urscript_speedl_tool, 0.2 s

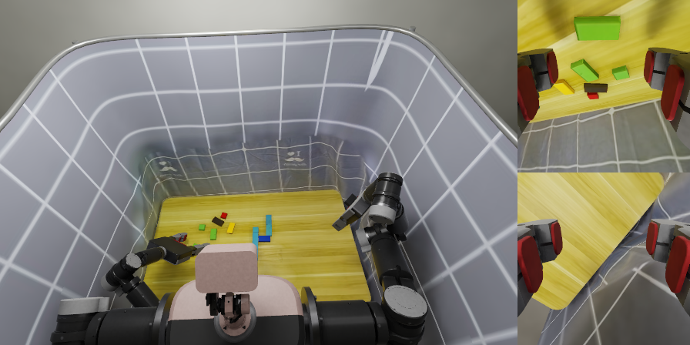R 332 957 555, 0 95 30, 73 -21 65, 104. L -323 1165 547, 25 81 54, -89 -3 45, 106. Camera 1226, -2 77 64, 100 2 0

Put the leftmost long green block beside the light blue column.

speedl(in_tool([0.000, 0.000, 0.000, 0.00, 0.00, 0.00]), a=5) # right
rq_move(0) # right
speedl(in_tool([0.009, -0.002, -0.005, 0.01, 0.01, -0.02]), a=5) # left
rq_move(0) # left
